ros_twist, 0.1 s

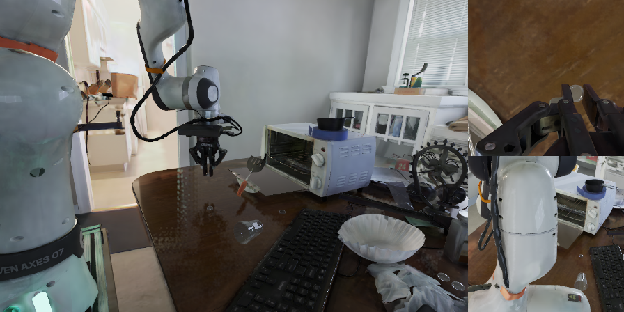R 427 316 66, 0 -2 -100, -70 72 -1, 18. Camera 90 -432 354, 49 83 -27, 86 -50 1

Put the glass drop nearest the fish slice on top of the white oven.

twist: {linear: {x: 0.000, y: 0.000, z: 0.000}, angular: {x: 0.00, y: 0.00, z: 0.00}}
gripper: {position: 0.000}
